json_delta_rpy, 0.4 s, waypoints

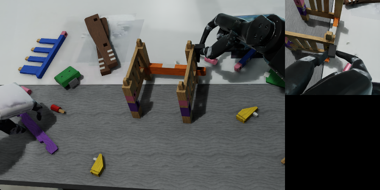R 572 -92 100, -6 70 -71, 99 13 4, 12, tips 3 93 172, 5 131 183, -7 91 119, -28 92 121, -46 95 119. L 408 295 28, 0 0 -100, 78 -62 0, 34, tips 14 101 164, 16 159 170, 22 103 108, 41 105 108, 58 110 105. Camera -27 -184 720, 58 25 -77, 16 -97 -19

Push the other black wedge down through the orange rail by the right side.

{"right": {"position": {"x": -9.9, "y": -1.6, "z": -8.0}, "rotation": {"roll": 0.0, "pitch": 0.6, "yaw": -1.9}, "grip": 0.00, "thumb": {"thumb_x": 0.0, "thumb_y": -0.6, "thumb_z": 0.2}}, "left": {"position": {"x": 0.2, "y": 0.7, "z": 0.2}, "rotation": {"roll": 0.1, "pitch": 0.0, "yaw": -0.3}, "grip": 0.41, "thumb": {"thumb_x": 0.0, "thumb_y": 0.4, "thumb_z": -0.1}, "index": {"index_x": 0.0, "index_y": -0.6, "index_z": 0.0}}}
